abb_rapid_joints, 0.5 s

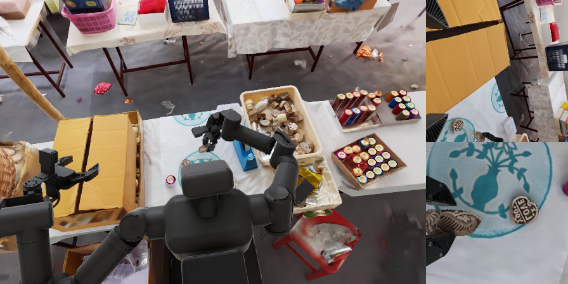R joints 119 -153 -109 -89 8 33 79, 472 -18 66, -11 28 -95, 93 37 0, 40. L joints 63 49 118 -137 82 75 -41, 270 439 424, 75 -29 -59, -38 -93 -2, 108. Camera -193 -15 1288, 49 -3 -87, -10 -99 -2
T_ROB_R: MoveAbsJ [119.0,-152.5,-109.3,-88.7,8.0,32.9,79.1], vmax, fine, tool0;
T_ROB_R: g_MoveTo 39.7;
T_ROB_L: MoveAbsJ [63.0,48.7,118.3,-136.6,82.1,75.2,-41.5], vmax, fine, tool0;
T_ROB_L: g_MoveTo 108.0;

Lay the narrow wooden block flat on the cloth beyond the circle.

T_ROB_R: MoveAbsJ [121.2,-159.4,-113.6,-86.4,8.6,55.1,72.4], vmax, fine, tool0;
T_ROB_R: g_MoveTo 0.0;
